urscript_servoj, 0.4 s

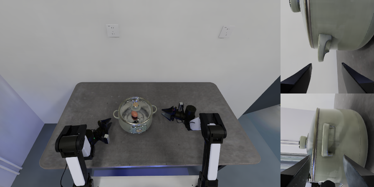R joints 1 123 59 60 -71 79, 445 -134 116, 31 95 -6, 5 -8 -100, 45. L joints 4 107 17 88 38 91, 374 228 110, 84 -54 -7, -7 2 -100, 44. Camera -120 52 884, 70 -3 -72, -2 -100 2
servoj([0.0112, 2.1496, 1.0246, 1.0396, -1.2424, 1.3781]) # right
rq_move(125) # right
servoj([0.0695, 1.8741, 0.3022, 1.5339, 0.6553, 1.5909]) # left
rq_move(128) # left

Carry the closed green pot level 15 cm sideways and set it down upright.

servoj([0.0107, 2.2168, 1.0439, 1.2071, -1.2275, 1.5549]) # right
servoj([0.1312, 1.9485, 0.3758, 1.5908, 0.8068, 1.5661]) # left
rq_move(126) # left
